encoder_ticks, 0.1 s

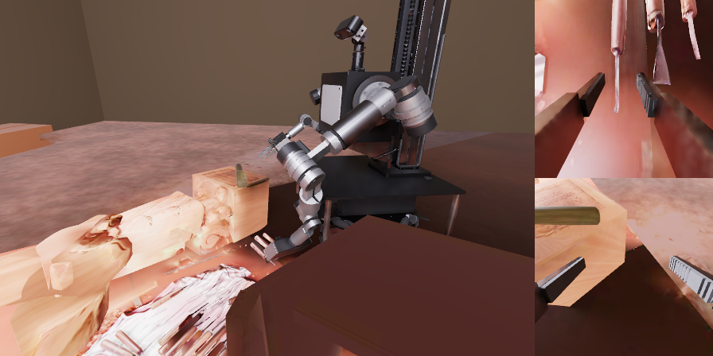R joints 65 -70 -69 -138 28 65 2, 317 -399 294, 79 0 -62, 0 -100 0, 92. L joints -145 -80 43 82 13 -33 90, 321 130 22, 36 -52 -78, -88 -47 -9, 34. Camera 436 1045 702, -10 -93 -34, -99 10 0
2788,1256,1266,477,2369,2782,2071,92,396,1135,2535,2980,2193,1677,3071,34

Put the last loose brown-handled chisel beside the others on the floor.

2788,1256,1266,477,2369,2782,2071,92,396,1135,2536,2980,2193,1677,3071,34
